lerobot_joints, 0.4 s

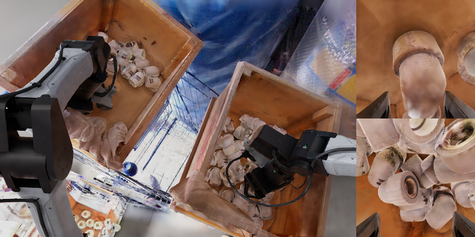R joints 56 119 77 -44 -19 32, 171 -47 -6, -23 24 -94, 39 -87 -32, 67. L joints -3 124 96 -69 -38 72, 395 481 67, -5 62 -78, -98 -19 -9, 51. Camera 62 178 704, 42 -1 -91, -1 -100 1
{"right_j1.pos": 55.9, "right_j2.pos": 118.9, "right_j3.pos": 77.1, "right_j4.pos": -43.6, "right_j5.pos": -19.0, "right_j6.pos": 31.8, "right_grip.pos": 69, "left_j1.pos": -3.5, "left_j2.pos": 124.5, "left_j3.pos": 96.5, "left_j4.pos": -68.6, "left_j5.pos": -38.2, "left_j6.pos": 71.8, "left_grip.pos": 52}

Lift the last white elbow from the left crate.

{"right_j1.pos": 55.9, "right_j2.pos": 118.9, "right_j3.pos": 77.0, "right_j4.pos": -43.6, "right_j5.pos": -19.0, "right_j6.pos": 31.8, "right_grip.pos": 69, "left_j1.pos": -3.5, "left_j2.pos": 124.4, "left_j3.pos": 95.2, "left_j4.pos": -67.8, "left_j5.pos": -38.4, "left_j6.pos": 72.2, "left_grip.pos": 51}
